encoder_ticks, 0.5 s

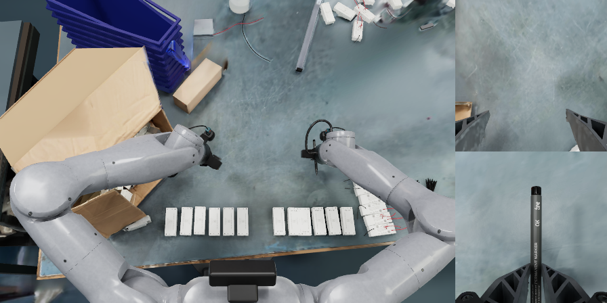R joints -4 -31 -24 -92 129 36 -38, 462 -292 94, 26 -1 -97, -1 -100 0, 8. L joints -26 -49 39 -112 -133 37 30, 419 86 214, 28 -19 -94, -57 -82 0, 61. Camera 50 34 1220, 36 -1 -93, 0 -100 1
1997,1700,1775,1003,3516,2456,1616,8,1755,1492,2489,771,532,2471,2394,61

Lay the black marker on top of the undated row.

2002,1706,1767,918,3440,2482,1647,3,1755,1493,2492,769,533,2470,2393,62
